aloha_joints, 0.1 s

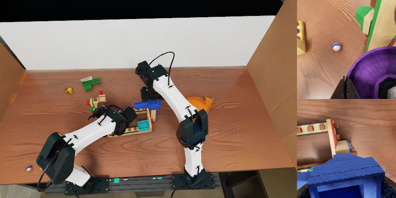R joints 31 110 114 -84 9 27, 356 -78 219, 22 -7 -97, 7 -99 9, 66. L joints -43 86 59 -65 -50 -87, 263 189 153, 49 60 -64, 71 -69 -11, 4. Camera -150 -30 964, 56 -2 -83, -4 -100 0
[-0.746, 1.499, 1.027, -1.139, -0.876, -1.518, 0.04, 0.534, 1.912, 1.984, -1.461, 0.154, 0.468, 0.64]

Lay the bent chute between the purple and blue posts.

[-0.746, 1.481, 1.017, -1.128, -0.894, -1.519, 0.00, 0.540, 1.937, 1.999, -1.465, 0.180, 0.483, 0.23]
